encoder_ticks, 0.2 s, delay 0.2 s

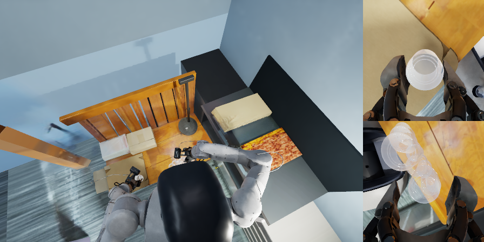R joints -27 -48 -4 -112 -28 -6 58, 315 -17 202, 6 42 -91, 99 -15 0, 75. L joints 140 -64 -99 -106 79 -29 -19, 195 340 82, 49 -28 -82, -50 -87 -1, 51. Camera 57 11 1359, 42 -1 -91, -4 -100 -1
1738,1499,2008,769,1730,1978,2712,75,3646,1325,922,839,2943,1721,1828,51

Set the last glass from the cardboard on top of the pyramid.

1775,1528,2037,723,1782,1975,2753,76,3675,1390,891,713,2887,1646,1750,10
